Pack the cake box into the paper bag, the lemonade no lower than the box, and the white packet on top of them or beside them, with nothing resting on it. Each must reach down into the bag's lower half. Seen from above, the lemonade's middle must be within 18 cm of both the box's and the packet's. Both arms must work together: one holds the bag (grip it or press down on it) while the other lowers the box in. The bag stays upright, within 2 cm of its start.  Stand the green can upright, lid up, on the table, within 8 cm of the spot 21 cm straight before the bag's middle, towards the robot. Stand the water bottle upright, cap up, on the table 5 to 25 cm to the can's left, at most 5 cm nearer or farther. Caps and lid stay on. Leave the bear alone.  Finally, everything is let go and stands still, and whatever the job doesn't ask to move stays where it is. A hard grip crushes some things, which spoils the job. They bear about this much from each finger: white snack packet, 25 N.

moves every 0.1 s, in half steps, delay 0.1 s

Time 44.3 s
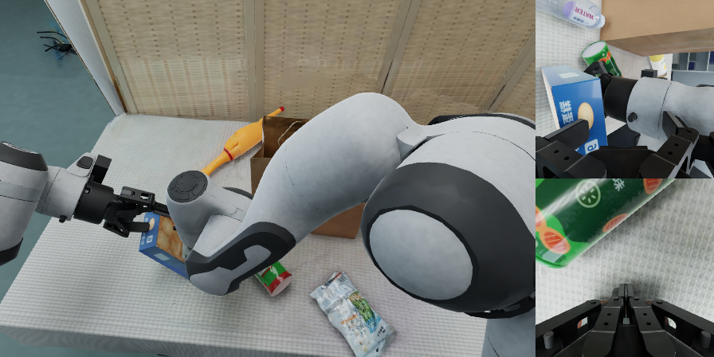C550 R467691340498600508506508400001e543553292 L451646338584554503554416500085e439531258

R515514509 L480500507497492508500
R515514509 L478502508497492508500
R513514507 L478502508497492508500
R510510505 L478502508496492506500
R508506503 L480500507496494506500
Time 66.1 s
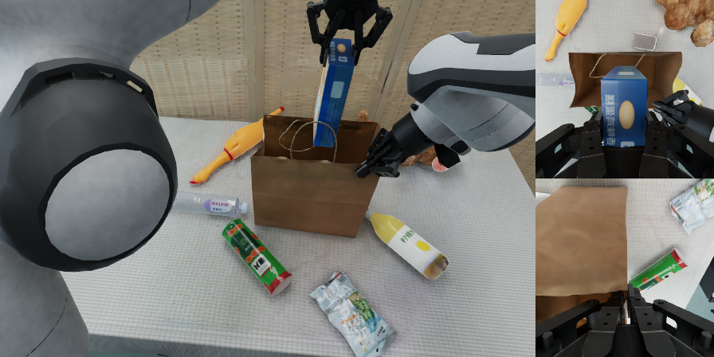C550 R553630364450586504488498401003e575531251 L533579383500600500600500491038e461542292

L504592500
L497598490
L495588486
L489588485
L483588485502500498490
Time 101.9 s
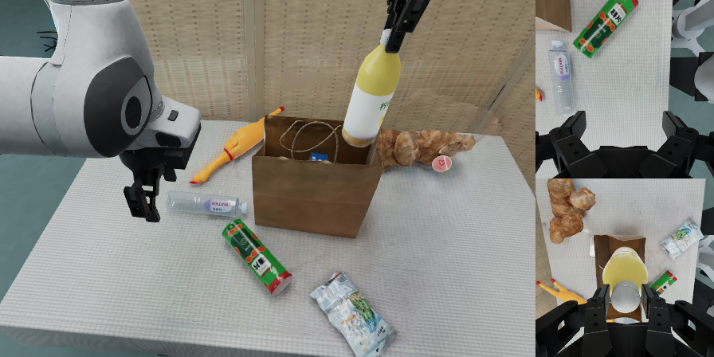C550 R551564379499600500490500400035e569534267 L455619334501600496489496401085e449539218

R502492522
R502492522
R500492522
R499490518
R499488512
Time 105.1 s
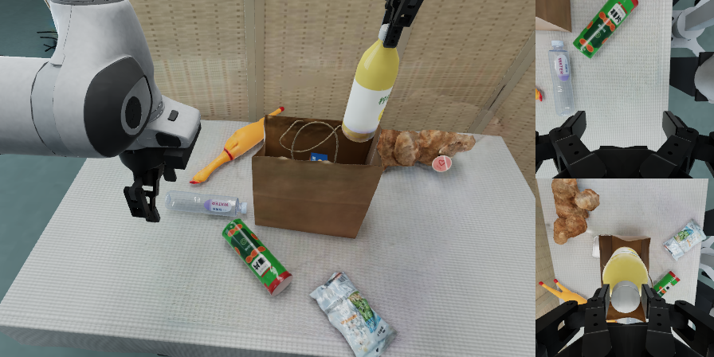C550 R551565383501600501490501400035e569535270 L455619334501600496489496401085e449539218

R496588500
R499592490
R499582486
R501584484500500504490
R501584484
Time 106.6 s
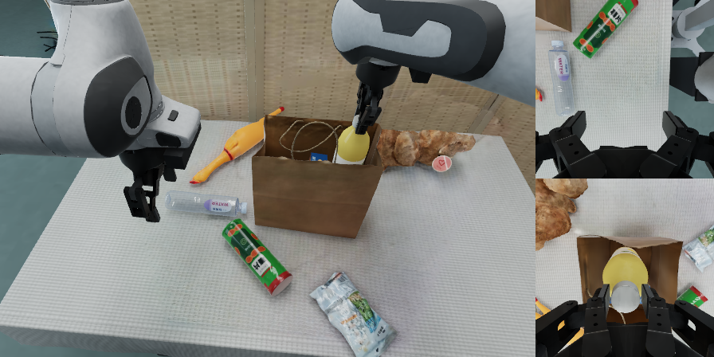C550 R552614383501600502489502401035e569533264 L455619334501600496489496401085e449539218

R500584500
R500582504
R500564506
R501556508
R501546510
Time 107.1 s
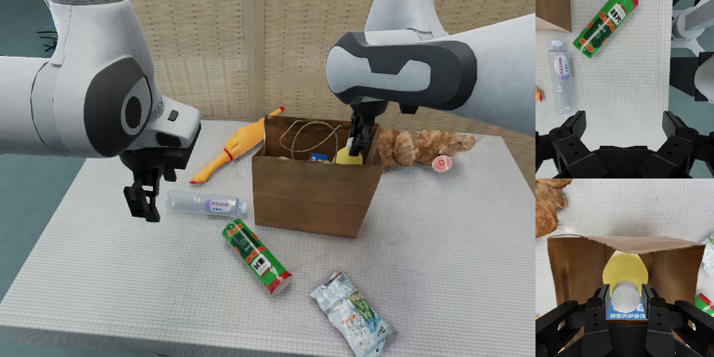C550 R552629382501600502490502401035e569534266 L455619334501600496489496401085e449539218

R501540510
R501536510
R501532508
R501528508
R501520508
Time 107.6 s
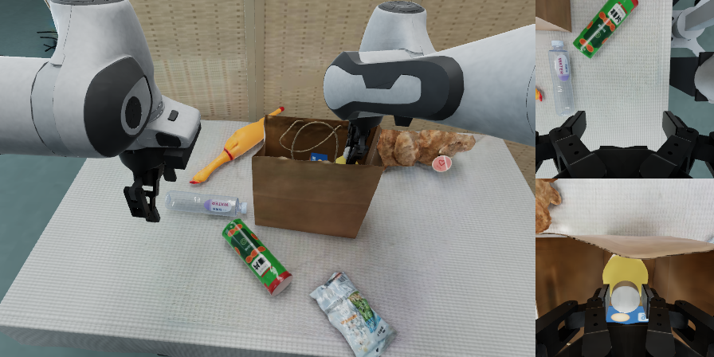C550 R552637382500600502490502401035e569535269 L455619334501600496489496401085e449539218

R501518508
R499516508
R498516504498500500490
R500516500496500500490
R500512500
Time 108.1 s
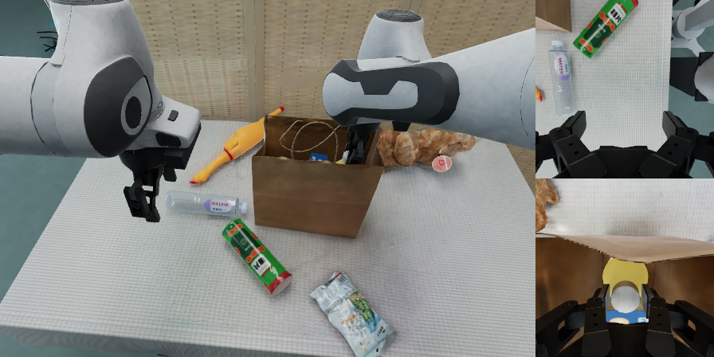C550 R552639382500600502490502401035e569535269 L455619334501600496489496401085e449539218

R498510504
R498506506
R499504508
R499504508
R499504508
R499504508
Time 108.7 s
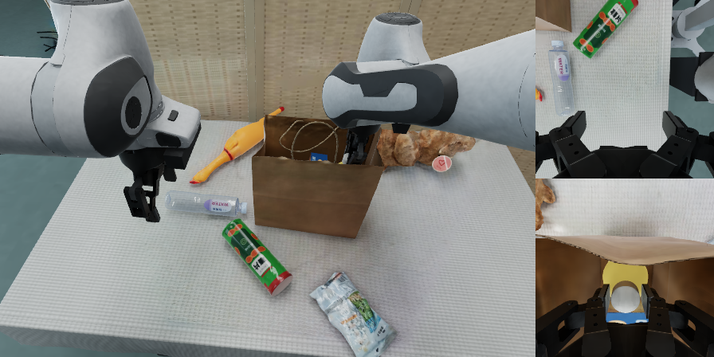C550 R552640381500600501490501400035e569535270 L455619334501600496489496401085e449539218

R499502508
R499500508
R498500506
R500500504
hold
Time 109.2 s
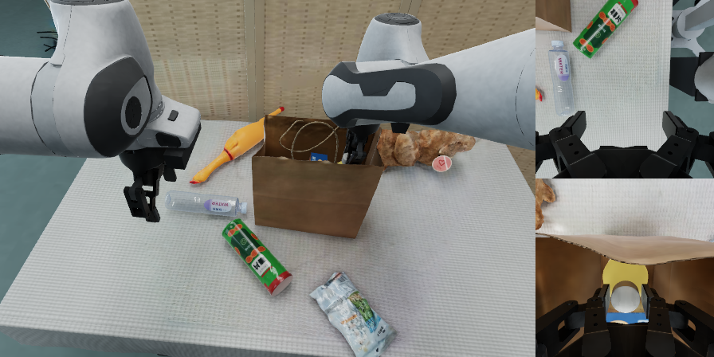C550 R552641382500600501490501400035e569535271 L455619334501600496489496401085e449539218

hold
hold
hold
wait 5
R500498498498500500514
R500498498498500500512
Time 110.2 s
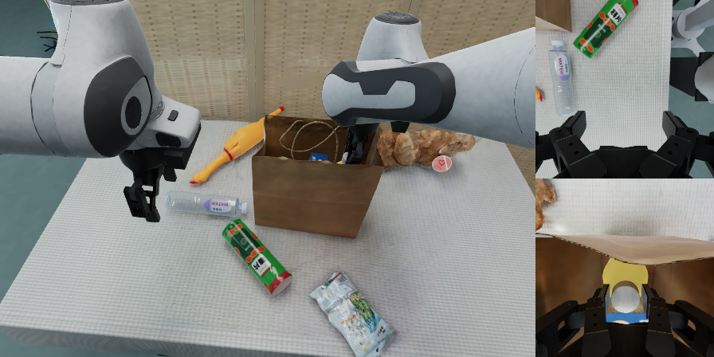C550 R552641382500600500490500401035e570535271 L455619334501600496489496401085e449539218

R500500498500500500512
R498500500500500500508
R498504496
R500508494
R500508494
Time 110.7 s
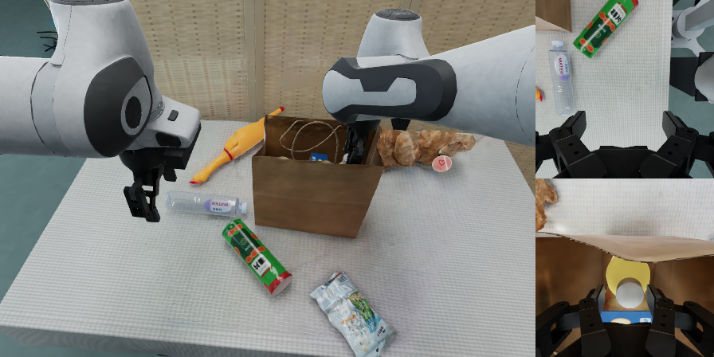C550 R552640383500600500490500401047e570535271 L455619334501600496489496401085e449539218

R500508496
R500508496
R500508496
R500506498
R500456500
R500406502
R499362490
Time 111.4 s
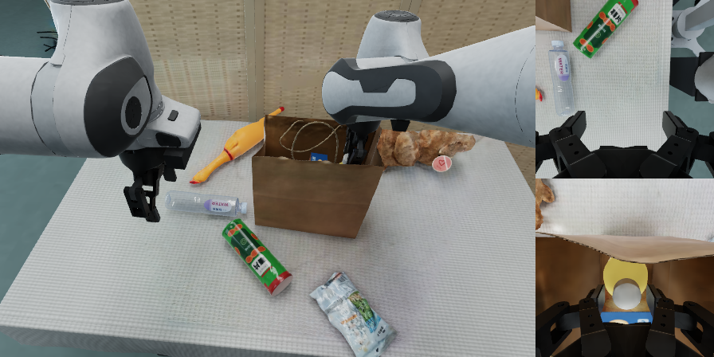C550 R552639382500600499490499401047e569535270 L455619334501600496489496401085e449539218

R496334478
R492360448502496502500
R487398425500492504500
R481436407499488508500
R483468425499490508500
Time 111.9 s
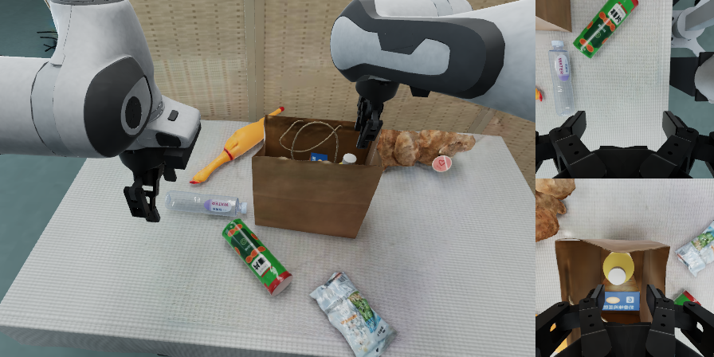C550 R552615375503600499492500400047e568532258 L455619334501600496489496401085e449539218

R484488417499488508538
R483500409497484510538
R480504395497480510537
R482500411499484510524
R481496407499484510512
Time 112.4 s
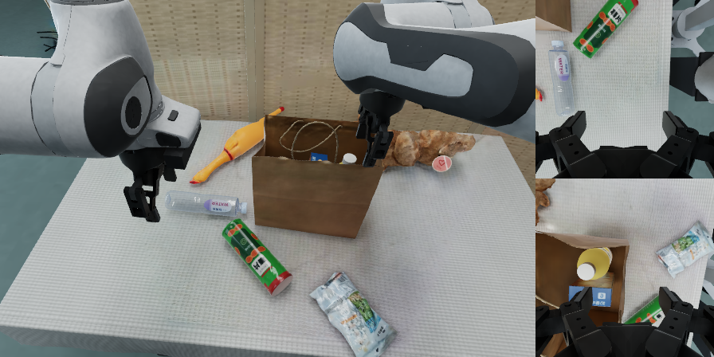C550 R551615361502600497500497400084e567531246 L455619334501600496489496401085e449539218

R481494401499482510500
R480496393499480512500
R482496411501484512500
R481496407501484512500
R481498403499482512500
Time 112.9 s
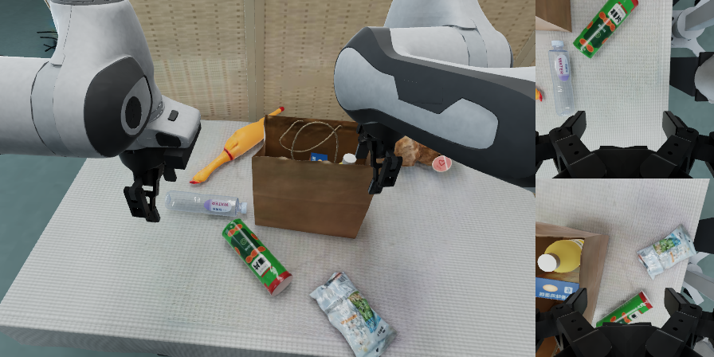C550 R550616347501600495509495401085e567532233 L455619334501600496489496401085e449539218

R480500393499480512500
R482498413499482512500
R480510413501482514500
R476520412499482514500
R473530404499480514500
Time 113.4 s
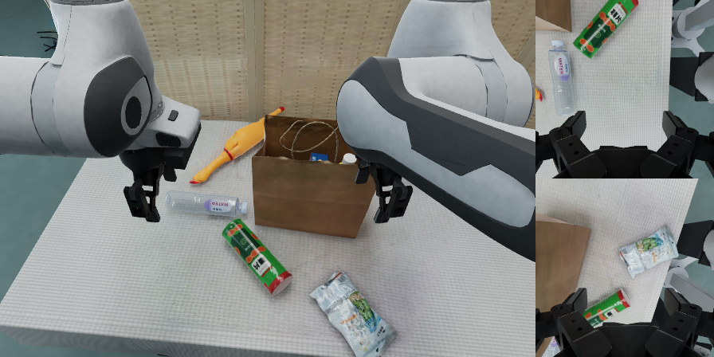C550 R548618333501600492518492402085e567534221 L455619334501600496489496401085e449539218

R476524422499484514500
R475538432501482514500
R474550440501480516500
R470566444499480516500
R473554458501484514500
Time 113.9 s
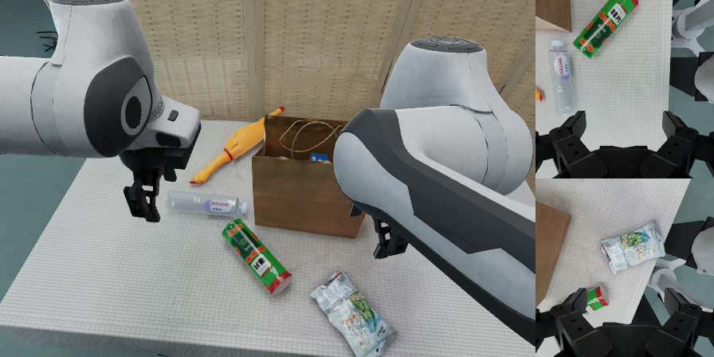C550 R546626321500599489528489404085e569537213 L455619334501600496489496401085e449539218

R472562468501484514500
R468568476503482516500
R466580478503480516500
R469566482501484514500
R467570484499482514500
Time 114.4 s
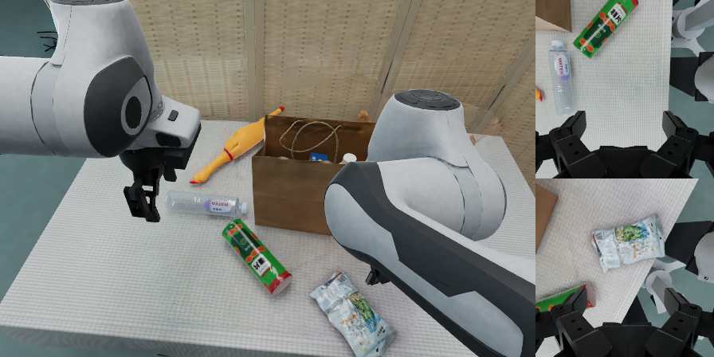C550 R544640314499599488538489408085e571537213 L455619334501600496489496401085e449539218

R463576487499482514500
R461588489497480514500
R465574490497484512500
R465576488497484512500
R463580489497484512500
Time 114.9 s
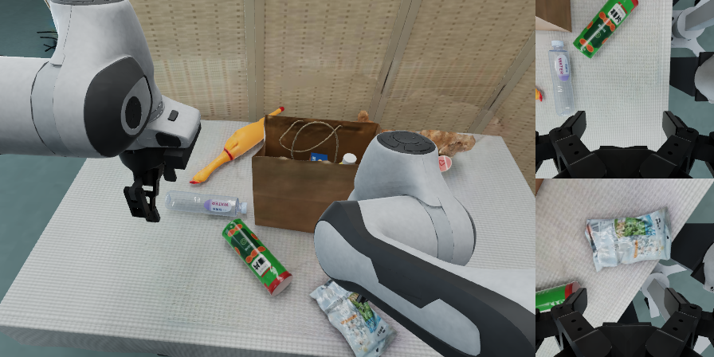C550 R542654311498599486547488413085e571534219 L455619334501600496489496401085e449539218

R463584487497482512500
R467572488497484510500
R469568490497488510500
R470558494499492510500
R471552494499494510500
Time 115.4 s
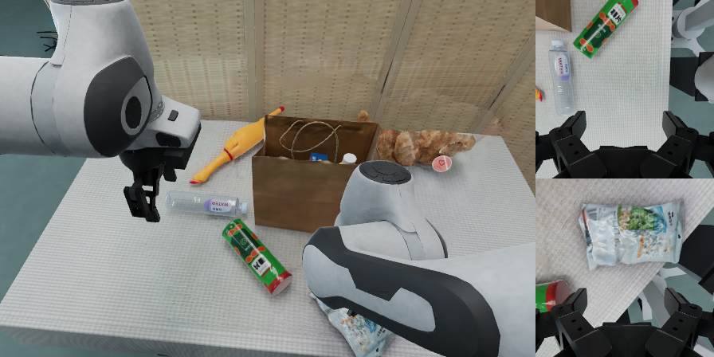C550 R539667309497599483555488417085e570532230 L455619334501600496489496401085e449539218

R473544494499496508500
R476538496501498508500
R478530498501498508500
R480526499501498508500
R480524499501498508500
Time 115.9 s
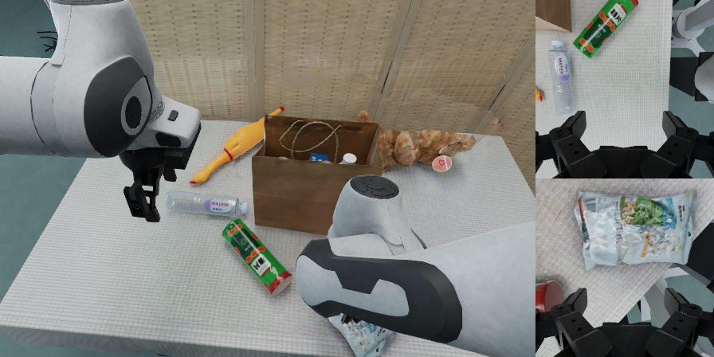C550 R537674308497598482557487419085e568531238 L455619334501600496489496401085e449539218

R480524499503498508500
R480524499503498508500
R482520499502498506500
R484514499500500506500
R486508501500500506500
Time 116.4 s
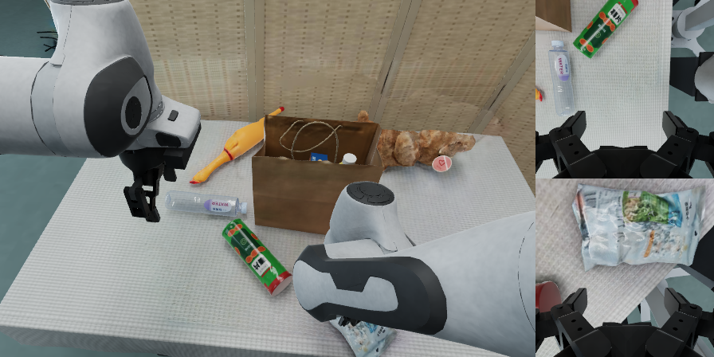C550 R537677307496598482558487419085e567531241 L455619334501600496489496401085e449539218

R486506503502500506500
R484504505503500508500
R484504505503500508500
R488504503
R494504500
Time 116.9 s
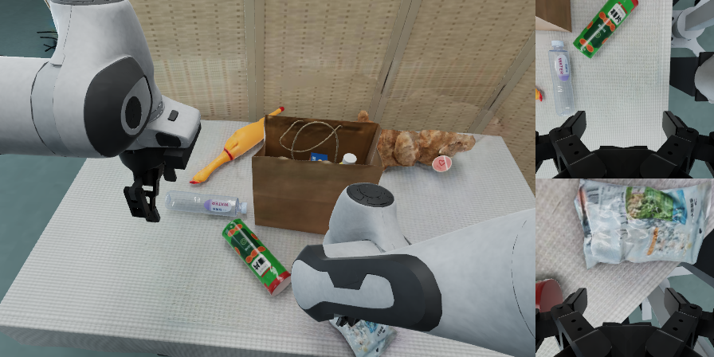C550 R535677307494598482558489419085e567531242 L455619334501600496489496401085e449539218

hold
hold
hold
hold
hold
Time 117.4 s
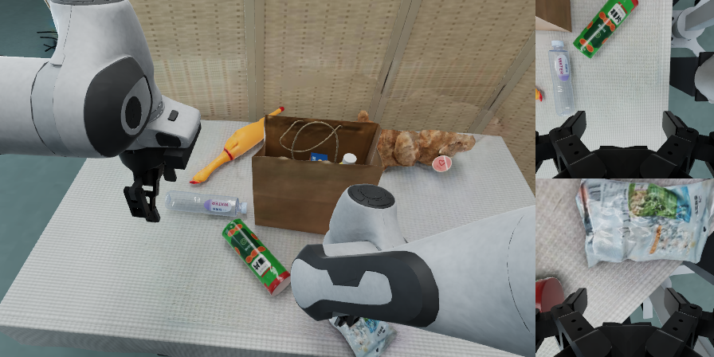C550 R535678307493598483558490419085e567531243 L455619334501600496489496401085e449539218

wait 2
R499516488499502508500
R496532476497502518500
R498548466496502526500
R499558462494500529500
R504570476495500518500
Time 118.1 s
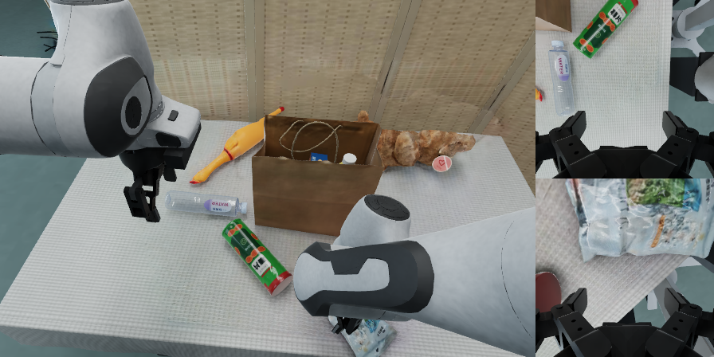C550 R534681304482597482558496418085e567531246 L455619334501600496489496401085e449539218

R505580492497500508500
R500572502
R494562506
R487542511
R483526515
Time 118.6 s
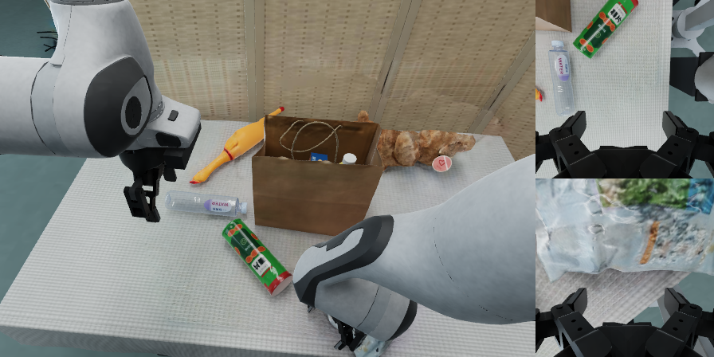C550 R537694300477595481557498418085e562533260 L455619334501600496489496401085e449539218

R494512525
R506504532
R519500541
R530498548
R536498552
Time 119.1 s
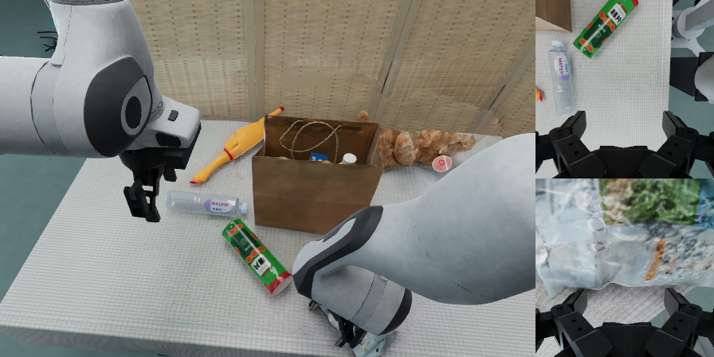C550 R539696303477596481557498418085e561534266 L455619334501600496489496401085e449539218

R536500552
R526500550496508502500
R518502549494520504500
R511502547494530504500
R509500547494536504500
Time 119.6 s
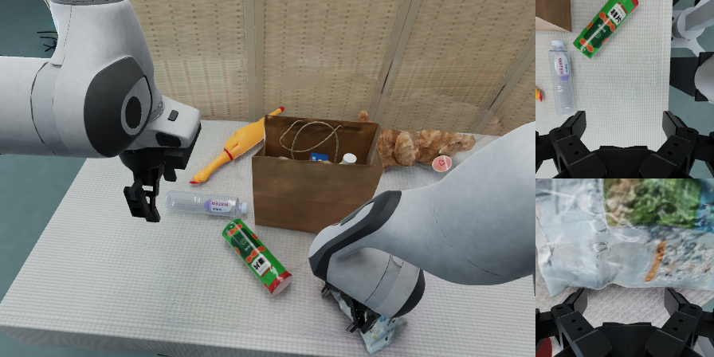C550 R547696311476596485551499414085e563535269 L455619334501600496489496401085e449539218

R507500548494542504500
R508500550494544504500
R512500549494544504500
R514500549496544504500
R518500549496544504500
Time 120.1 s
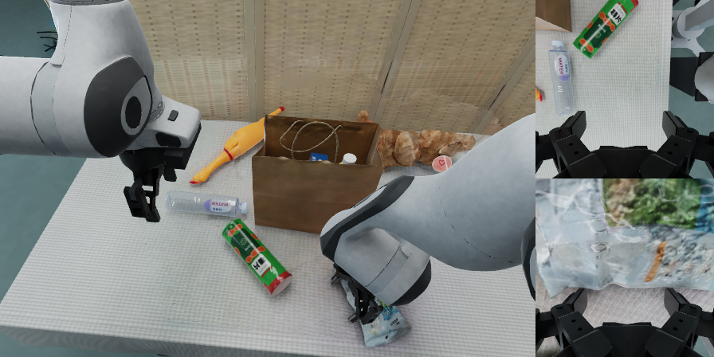C550 R550696317473596490530499405085e564536271 L455619334501600496489496401085e449539218

R520500549496544504500
R523500546496544502500
R525500546498544502500
R527500544498544502500
R527500542498544502500
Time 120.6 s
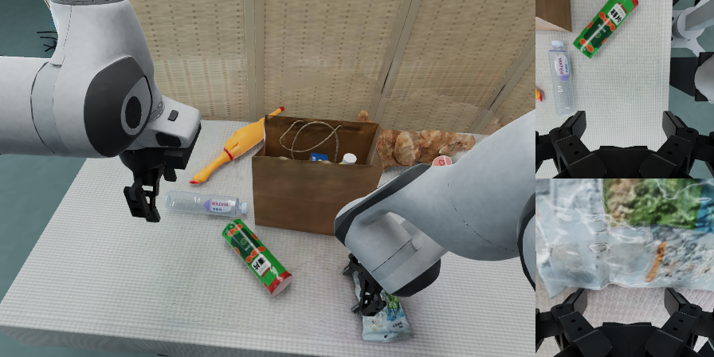C550 R556696322470595497505498400085e566536273 L455619334501600496489496401085e449539218

R529500542498544502500
R531500540498544504500
R533500538498544504500
R535500538498544504500
R535500536498544504500
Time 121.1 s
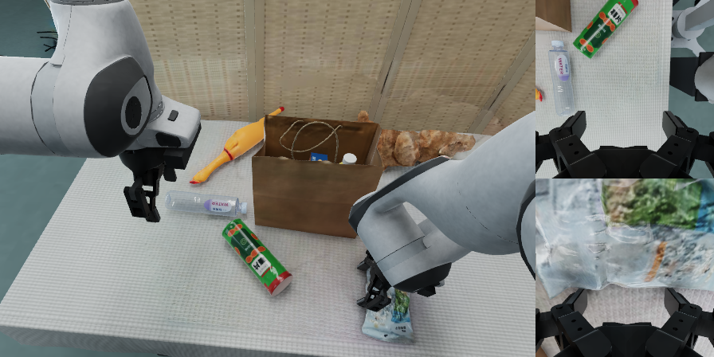C550 R563696326471596505479498402085e567537275 L455619334501600496489496401085e449539218

R535500534500544504500
R534500532500544504500
R536498529500544504500
R536498527498544504500
R538498527498544504500
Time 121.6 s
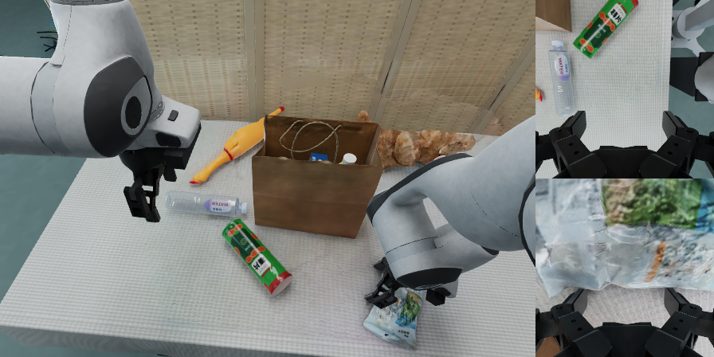C550 R572696328474596513452499412085e569537276 L455619334501600496489496401085e449539218

R524498526500532504500 L525512486500500500460
R510500525500520504500 L548526472500500500460
R498500524500512504500 L569536461500500500460
R494500525500508504500 L558530466502498502460
R494500525500506504500 L562530463502500498460
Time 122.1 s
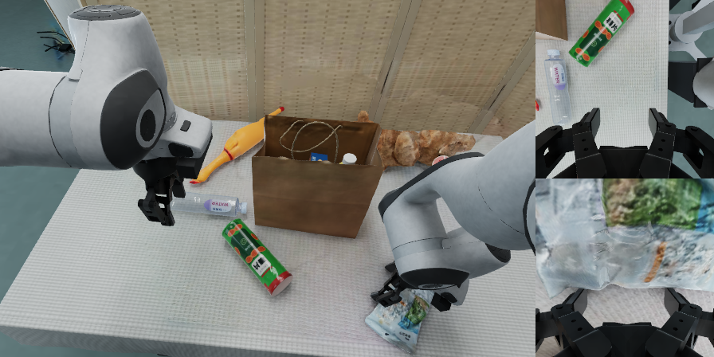C550 R576696328475596516442498419085e570537276 L463624331502600495487495401043e449540216

R492498525500506504500 L565530461499502492460
R492500523 L575536458497502488470
R493500515 L560528468497502492485
R489472511 L562530465497502490500
R484442507 L568532463497504488500
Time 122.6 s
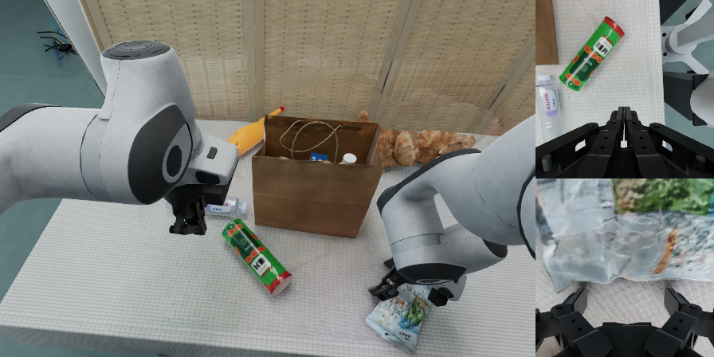C550 R576696331475595517439498421085e570537276 L473629325507600494483495402002e446541213

R480414507 L577536458497506484500
R480416501 L562528465497506488500
R491428489497496508500 L562528463497508488499
R504446478485492511500 L567530461497508486499
R520462474475492514500 L577534456497510484499
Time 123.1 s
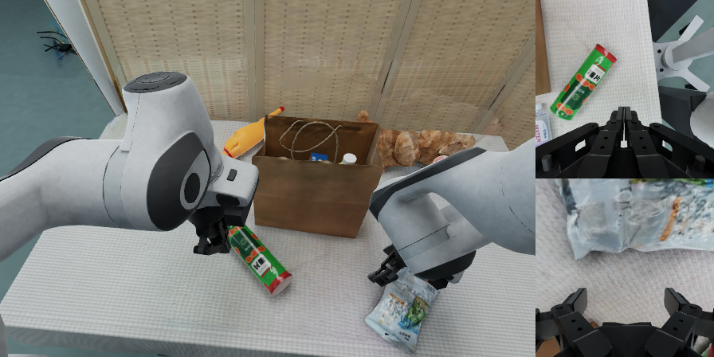C550 R574687336475596513440495420085e572534268 L484635319516598491479495402002e442542213

R522474478481494511500 L560528464497510488499
R525476486481496509500 L561530461497512488499
R522476492477494510500 L567532461495512484499
R522476494471492510500 L577536456495514482499
R518480499479492510500 L562532465495512488499
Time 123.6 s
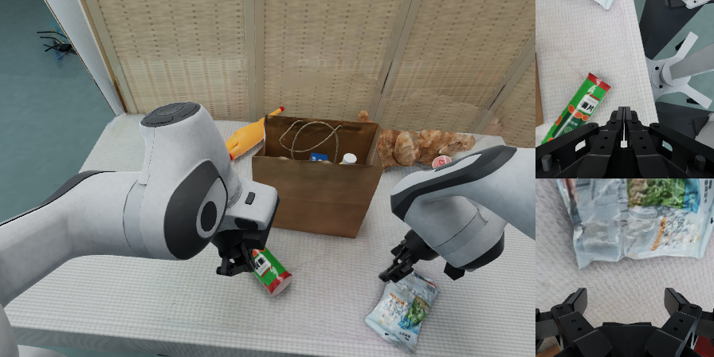C550 R578683334468595498443479421085e575534266 L496641312526596489473496404002e438542214

R524486500476492508500 L564536465493512488499e497480538
R528490496473492508500 L572538465493512486499e502474552
R532490496467490508500 L581546460491514485499
R528492498474492506500 L566540467491512491499
R530490500474492506500 L568542463489514491499
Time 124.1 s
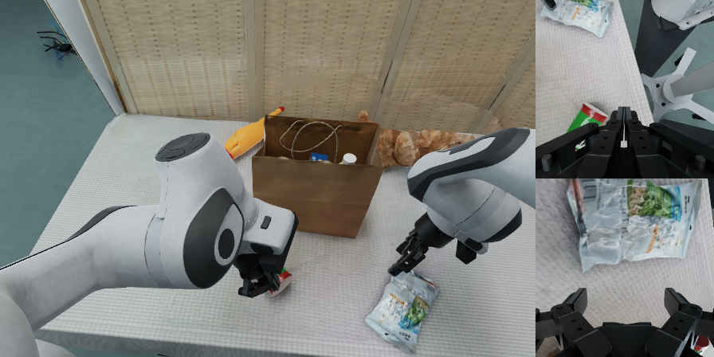C550 R582680335462591483447464423085e577535270 L507646306536592486467499406002e435540217

R530488498473490508500 L575542462489516489499
R532484496469490508500 L585546456491516485499
R530486498474492506500 L568542463491514491499
R532488500474492506500 L569546461491514491499
R534488498470490506500 L575546460491514489499
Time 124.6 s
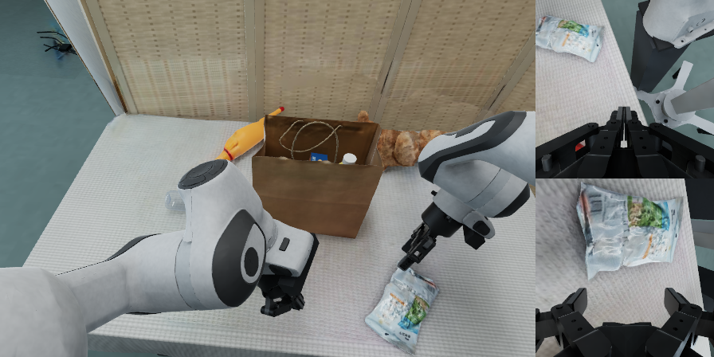C550 R587678336458584467453448429085e580540280 L519653299544588481460500408002e436536228

R536484497467490508500 L587548456491516487499
R532488500474492506500 L571540463491514493499
R534494504474492506500 L576542464490512497499
R534498504470490506500 L586542464492510497499
R536498503467488508500 L597546461492510495499
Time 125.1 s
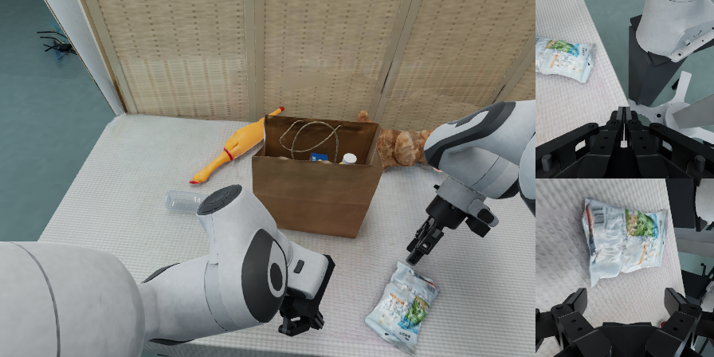C550 R590677336455576453458436436085e581545289 L528658293550584477455502411002e440533238

R532498504474490506500 L582542466492510499499
R529508506474490506500 L584548468492508501499
R523512506472490506500 L590552473494506502499
R521514507469488508500 L602558471494504502499
R517508507474490506500 L586550474494504502499
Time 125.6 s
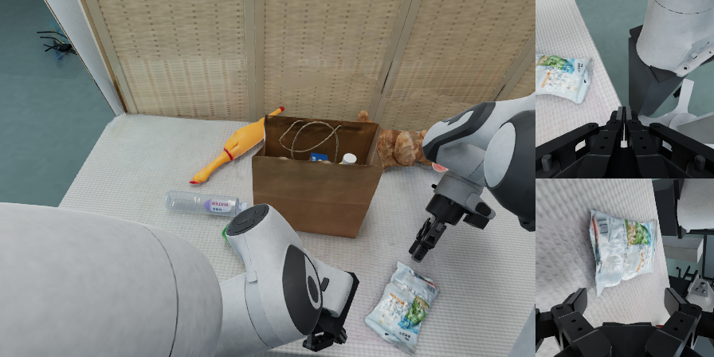C550 R594680337452563438465422448085e584555301 L541664288552582475453503412002e451531249

R514502505482492503500 L589558482494504502499
R514494501490494499500 L590566494494504502499
R512482499496494498500 L594570499494504502499
R510474497 L584562498494504502499
R510472495 L578562500494502502499
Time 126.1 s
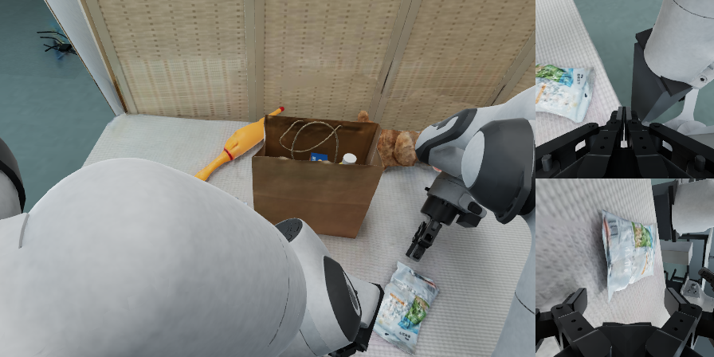C550 R594684338453558433468418452085e585562307 L551671287551582474452502412002e463532259

R506476496 L570556503
R504482496 L564550503
R500488496 L558546504
R498496496 L554540502
R498500494 L548536499
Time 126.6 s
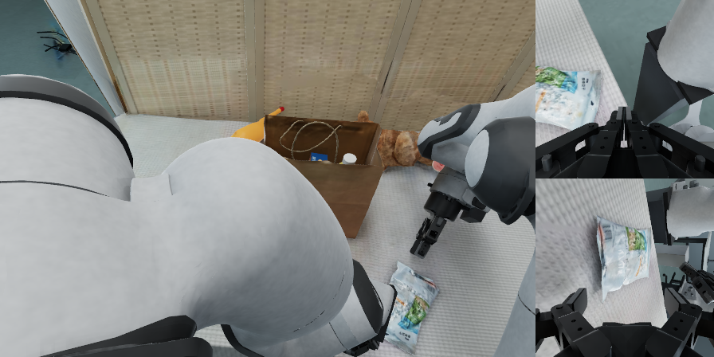C550 R596680339455558432468418452085e585561306 L559678290550582474452501412002e473536267

R497504492 L544534499
R497504492 L542532497
R498504494 L540532497
L540532497
L536530497
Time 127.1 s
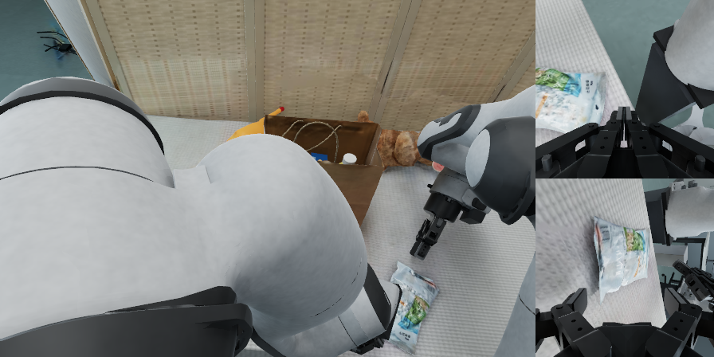C550 R595681338454557432468418453085e585561306 L562680291550582474452501412002e477538271

L532526496
L530524494
L527522492
L525520492
L525520492
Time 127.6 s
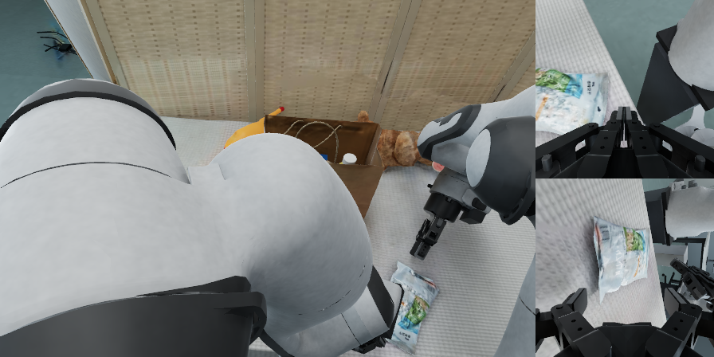C550 R595680338454557432468418452085e585561305 L564681291550582473452501412002e479539272

L522520492
L516516497
L508510499
L502504504
L498496504
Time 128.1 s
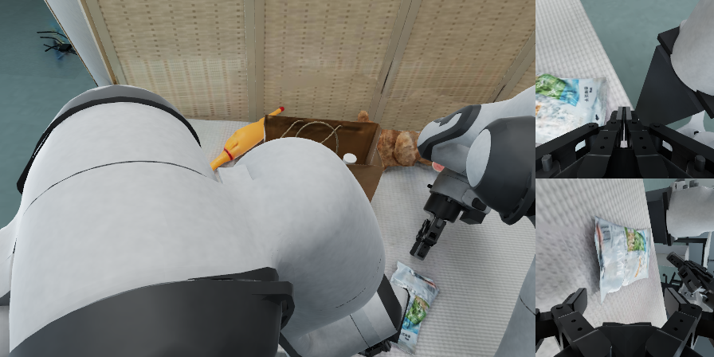C550 R595681338454558432468418452085e585561305 L567685290550582472452499413002e482541274

L496492502
L496492498
L496492496
L496492496
L496492496
L496492496
L496492498
L496494496
L494496496
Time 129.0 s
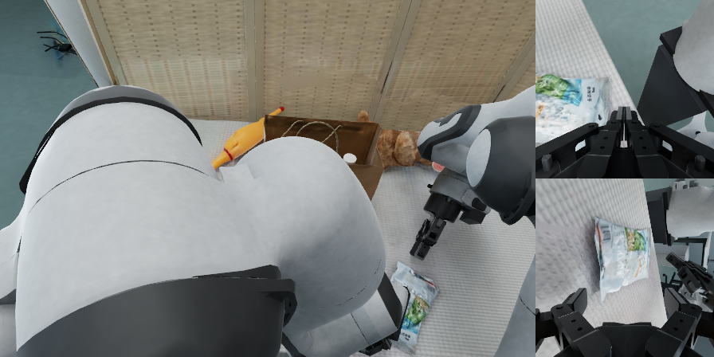C550 R595681338454558432468418452085e585561305 L567684291550582472452500412002e482541274

L494498494
L494500496
L496500496
hold
hold
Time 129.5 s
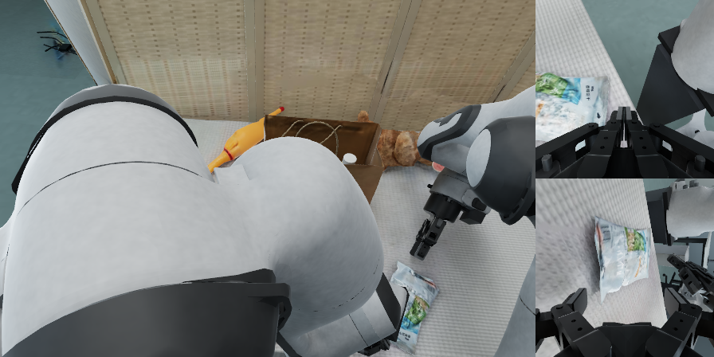C550 R595681338454558432468418452085e586561305 L566684290550582472452500412002e482541274

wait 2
R519502491500506500500 L510510497505506508499
R537504481500514500500 L516522497509510515499
R535510479500512500500 L522532496514514525499
R525514482500510500500 L528542500516514529499
R503516482 L529550508514510521499
